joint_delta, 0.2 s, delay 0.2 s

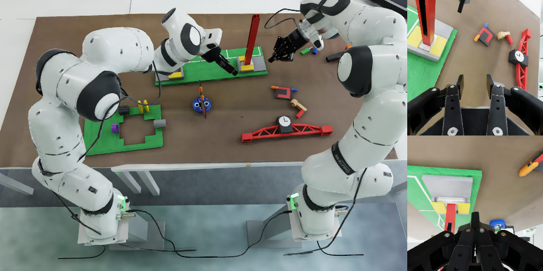R joints -9 19 6 -111 41 111 54, 564 -282 94, -15 65 -75, -98 -22 2, 0. L joints -32 18 -11 -110 -54 139 61, 476 -106 139, -10 -67 -74, -86 -32 41, 40. Camera -249 16 1089, 42 0 -91, -2 -100 -1

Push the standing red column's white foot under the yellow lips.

R500639529609555485462501 L536302569336634416114501
